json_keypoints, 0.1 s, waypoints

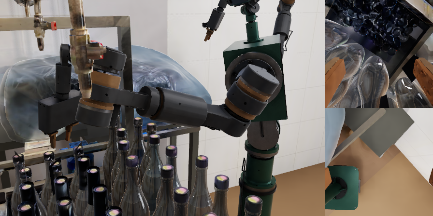R 327 -492 448, 37 3 -93, 2 -100 -2, 72. L 585 425 214, 20 -4 -98, -16 -99 1, 51. Base. Head 34 40. Camera 0 1135 606, 32 -89 -31, -94 -33 0
{"right": {"points": [282.4, -495.4, 559.8, 326.0, -446.3, 449.3, 327.9, -538.2, 447.5]}, "left": {"points": [561.5, 429.8, 331.3, 579.4, 390.2, 214.0, 590.9, 459.8, 213.5]}, "base": [0.0, 0.0, 0.000], "head": [0.599, 0.699]}

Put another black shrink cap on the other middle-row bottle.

{"right": {"points": [282.0, -495.8, 559.4, 325.5, -446.5, 449.0, 327.3, -538.4, 446.9]}, "left": {"points": [581.1, 404.8, 309.8, 578.7, 368.6, 190.2, 584.4, 438.6, 189.5]}, "head": [0.596, 0.699]}
